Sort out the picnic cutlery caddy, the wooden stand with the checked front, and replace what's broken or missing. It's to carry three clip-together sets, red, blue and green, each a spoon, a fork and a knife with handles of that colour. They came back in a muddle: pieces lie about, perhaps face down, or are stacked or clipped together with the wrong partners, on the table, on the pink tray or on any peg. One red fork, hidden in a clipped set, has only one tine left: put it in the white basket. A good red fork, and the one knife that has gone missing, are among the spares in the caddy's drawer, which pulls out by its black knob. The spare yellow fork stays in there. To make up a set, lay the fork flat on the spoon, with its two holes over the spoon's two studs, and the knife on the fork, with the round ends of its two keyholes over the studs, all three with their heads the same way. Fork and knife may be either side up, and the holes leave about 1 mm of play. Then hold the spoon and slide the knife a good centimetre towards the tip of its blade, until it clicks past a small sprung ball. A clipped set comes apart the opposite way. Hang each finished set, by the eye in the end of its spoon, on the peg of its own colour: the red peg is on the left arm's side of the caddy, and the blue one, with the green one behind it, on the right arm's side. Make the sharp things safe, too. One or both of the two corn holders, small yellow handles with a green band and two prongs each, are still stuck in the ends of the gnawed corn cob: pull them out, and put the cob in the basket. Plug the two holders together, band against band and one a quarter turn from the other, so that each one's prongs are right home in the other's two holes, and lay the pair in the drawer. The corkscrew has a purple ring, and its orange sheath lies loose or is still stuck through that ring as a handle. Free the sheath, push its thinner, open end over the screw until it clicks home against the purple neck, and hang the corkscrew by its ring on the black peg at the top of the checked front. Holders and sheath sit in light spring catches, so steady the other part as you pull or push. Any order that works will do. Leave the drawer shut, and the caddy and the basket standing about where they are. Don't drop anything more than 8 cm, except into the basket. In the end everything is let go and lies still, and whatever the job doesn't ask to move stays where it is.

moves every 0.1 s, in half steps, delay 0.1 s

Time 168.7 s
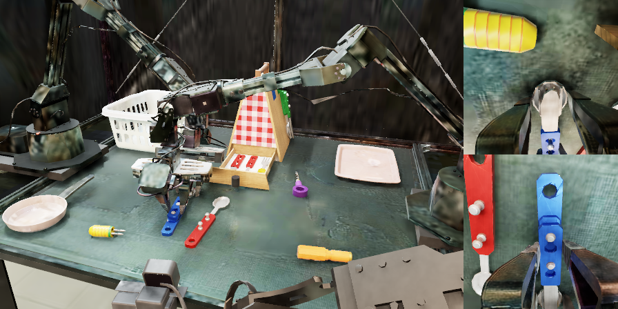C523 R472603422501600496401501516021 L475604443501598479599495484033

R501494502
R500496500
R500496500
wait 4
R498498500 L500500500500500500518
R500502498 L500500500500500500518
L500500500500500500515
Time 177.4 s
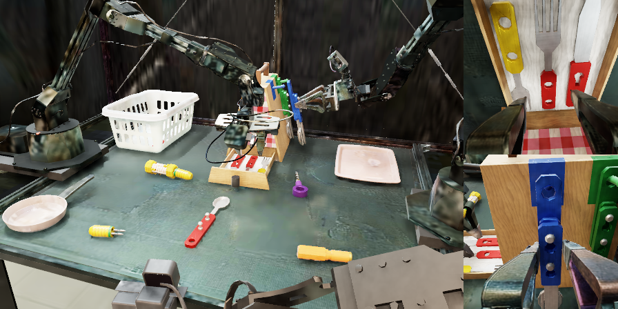C523 R543571504406520526526501596021 L511594477503597524404496526043

hold
hold
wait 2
L501514504502500499484
L501522504500500498484
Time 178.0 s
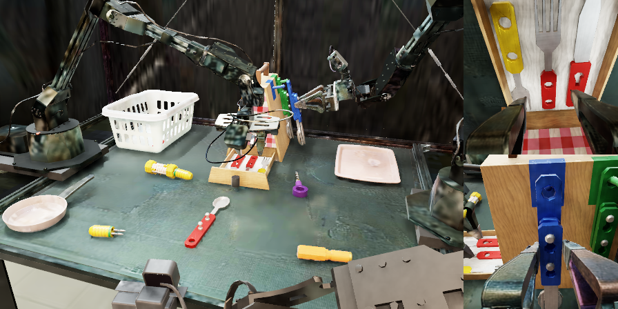C523 R543570504405520526526501596021 L511594477503597525404496527039

L500526506500500500491
L500520506
L499518506
L501516504
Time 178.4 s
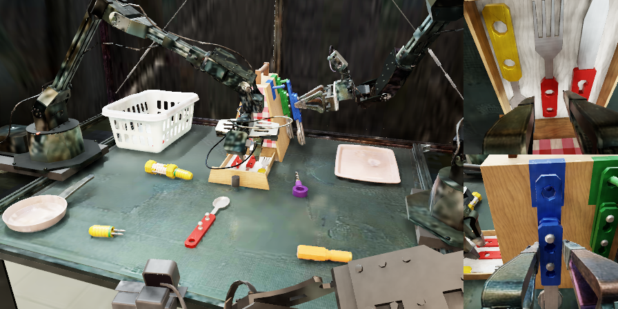C523 R543570504405520526526501596021 L511598478503597524404496527027

L501516504
L501514504
L501514504
L501508502
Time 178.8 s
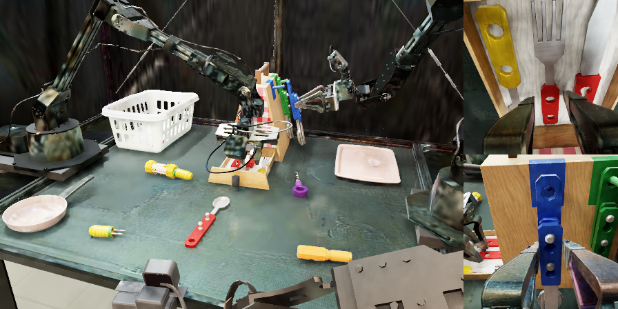C523 R543570504405520526526501596021 L511601479503597524404496527027

hold
hold
hold
L501498502500498498473
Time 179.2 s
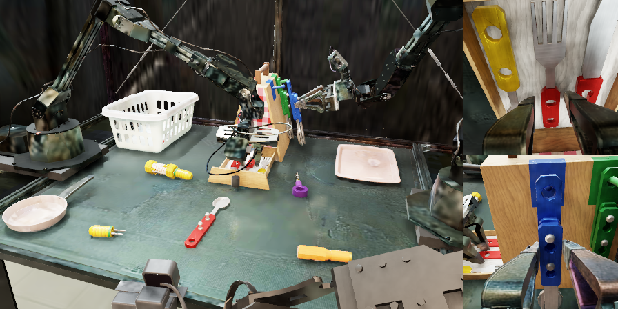C523 R543570504405520526526501596021 L511602479503597524404496527027

L500498502500498498473
L500498500500498500482
L500500500500500500482
L498498500500500500482
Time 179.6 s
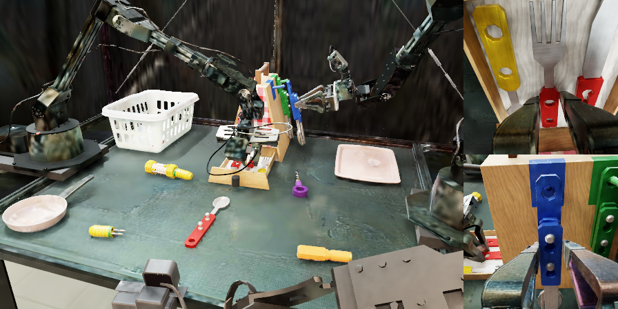C523 R543570504405520526526501596021 L511602479503597525404496527019

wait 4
R493502502 L497472495
R484502506 L497446489
R484504504 L497420481498498500490
R491502504 L502402474497496497490
L505420472497498495490
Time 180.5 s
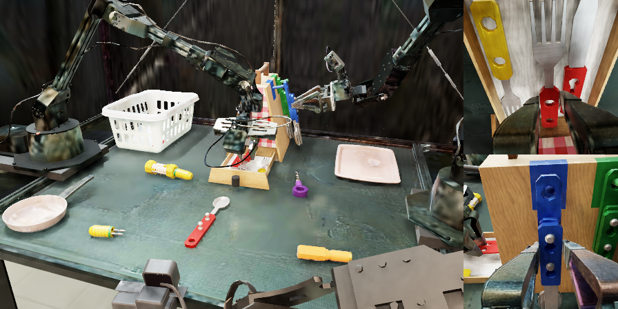C523 R540571504405520525526501597021 L509594479499597525403493524019

L498442450493486496490
L489460429486474497490
L492468440488482497490
L491468436488482497490
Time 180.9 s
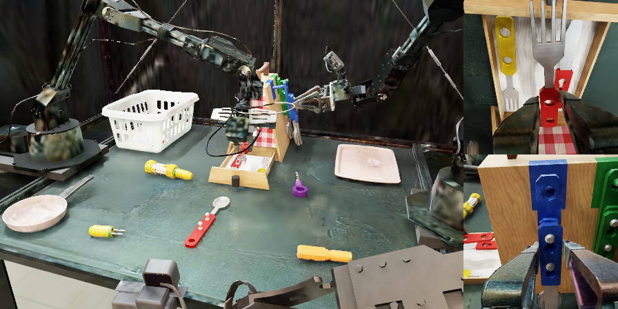C523 R540571504405520525526501597021 L506589472496598520401493514019

L487466429486474499490
L493468447490480498490
L491468436488480497490
L486466426486474497490
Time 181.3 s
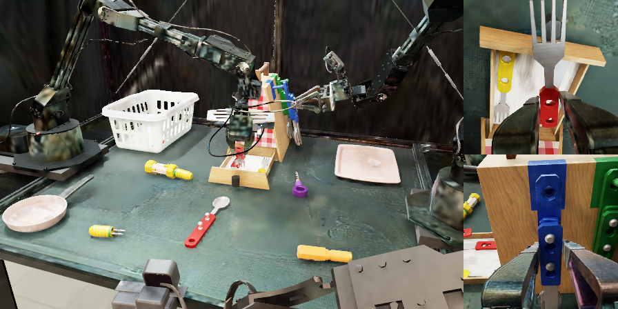C523 R540571504405520526526501597021 L503588463491599514400491499019

L492468442489482495490
L489468435489482495490
L487466429486474497490
L492470442488480497490
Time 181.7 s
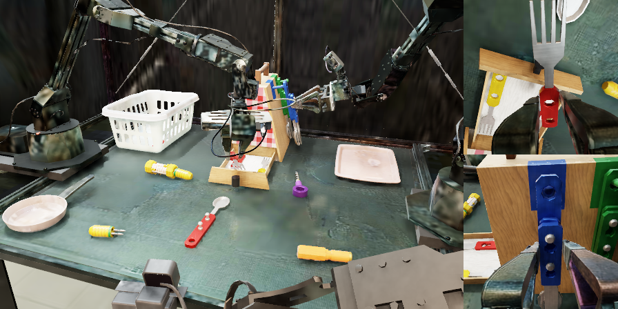C523 R540571505405520526526501597021 L499586453489599506402490483019

L501472465496446493490
L506476483504406493490
L511478490506382491490
L512480493508378492490
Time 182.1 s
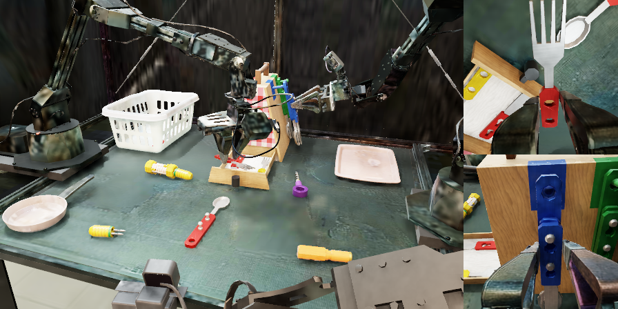C523 R540571505405520526526501597021 L497585448488599501419491442019

L512484495508378492490
L513484497508378492490
L513486499508376492490
L513488499510376492490
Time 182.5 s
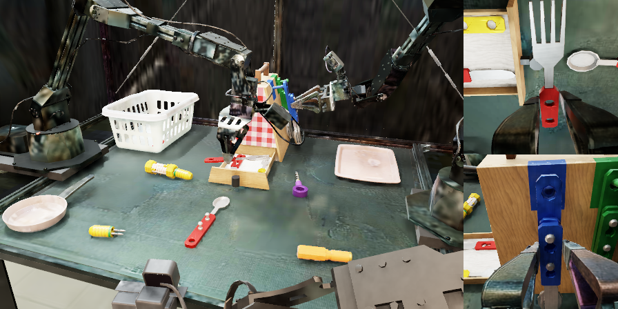C523 R540571505405520526526501597021 L497584447491600498487497401019

L513488499510376494490
L513488499510376494490
L502496474501410496490
L491506446492446498490
